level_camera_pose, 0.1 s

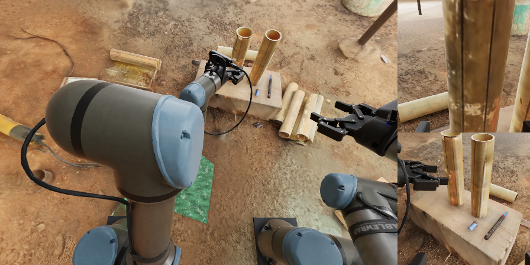R 364 443 276, -37 48 79, 91 0 42, 88. L 140 551 558, 54 31 78, 82 0 -57, 84. Camera 818, 0 91 41, 100 0 0
R591611319463548579591500542088 L535638389554531578582500443084

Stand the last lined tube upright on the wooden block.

L522638379544540581590484459084
